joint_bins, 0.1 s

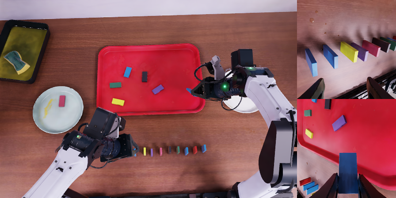R joints -3 101 67 -44 -42 0, 355 -149 108, 18 66 -73, 12 -75 -65, 19. L joints -26 68 37 -42 28 -36, 169 80 87, 2 -53 -85, 10 -84 53, 46. Camera 27 28 902, 36 -1 -93, -4 -100 0

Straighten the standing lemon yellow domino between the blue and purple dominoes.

125 122 121 126 128 139 34 125 129 129 128 125 140 124
